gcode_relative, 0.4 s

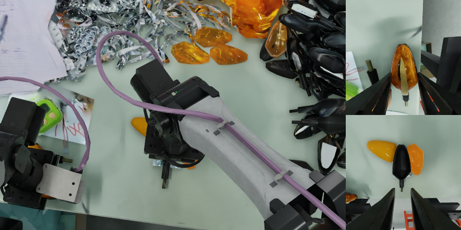R 218 -41 89, 1 -2 -100, 2 -100 2, 30. L 126 193 27, -2 -15 -99, -100 5 1, 51. Camera 4 -3 839, 36 -4 -93, 13 -99 9

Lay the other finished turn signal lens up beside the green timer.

T1 G91 G1 X0.2 Y0.7 Z0.3 A0.0 B0.0 C0.0 S30.4
T2 G91 G1 X0.1 Y0.0 Z-0.6 A-0.1 B0.2 C0.0 S40.9
